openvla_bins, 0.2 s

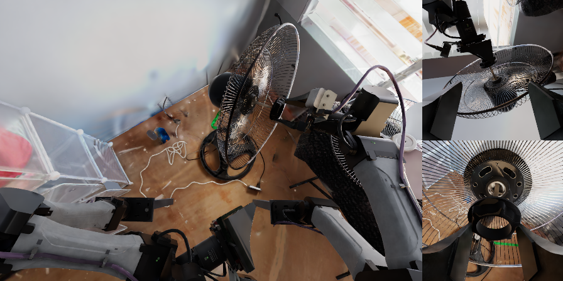R 200 -84 550, -86 -37 35, 39 -92 0, 56. L 81 168 455, 87 -40 28, -13 38 92, 87. Camera 726, -2 -27 -96

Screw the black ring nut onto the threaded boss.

123 127 130 151 139 113 44 128 128 128 128 128 128 255
